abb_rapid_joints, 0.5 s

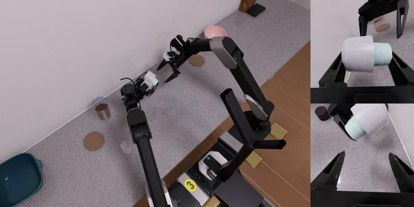R joints 10 131 -107 27 49 -51, 479 -119 142, 19 80 -57, 97 -24 -1, 85. L joints -26 147 -94 -54 -49 33, 495 -49 147, 25 -97 -1, -87 -22 -45, 73. Camera -50 417 1024, 40 -37 -84, -67 -74 0
T_ROB_R: MoveAbsJ [10.2,130.6,-106.5,26.7,48.6,-51.2], vmax, fine, tool0;
T_ROB_R: g_MoveTo 85.3;
T_ROB_L: MoveAbsJ [-25.9,146.8,-94.4,-54.3,-49.5,33.0], vmax, fine, tool0;
T_ROB_L: g_MoveTo 73.1;

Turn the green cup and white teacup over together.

T_ROB_R: g_MoveTo 85.8;
T_ROB_L: MoveAbsJ [-25.9,146.8,-94.4,-54.6,-49.5,6.7], vmax, fine, tool0;
T_ROB_L: g_MoveTo 69.1;
